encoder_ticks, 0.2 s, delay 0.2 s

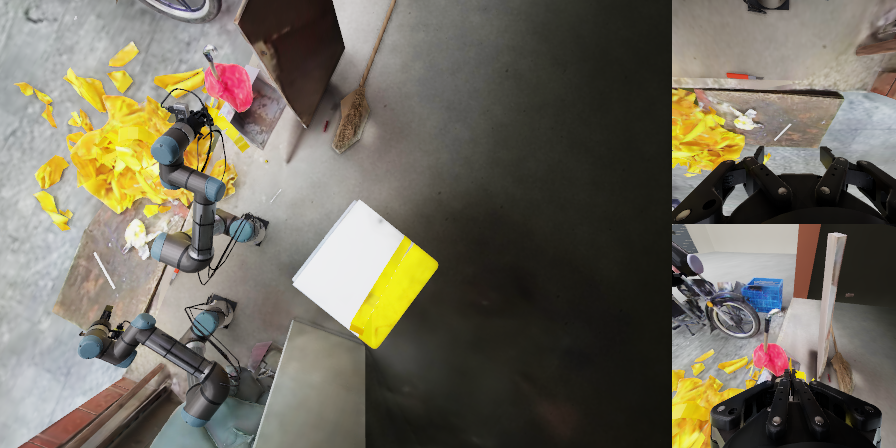R joints -3 -111 71 -93 -80 -190, 163 -657 895, 14 -69 -71, -98 -21 0, 4. L joints 72 -126 113 -103 -81 -17, 375 314 612, 46 2 -89, -2 100 1, 87. Camera -464 -387 2109, 1 -4 -100, -94 -35 0
2019,785,2856,985,1137,-118,4,2867,616,3336,877,1128,1859,87

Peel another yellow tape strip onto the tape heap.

2349,826,2944,848,1030,-6,0,2867,616,3336,877,1128,1859,88
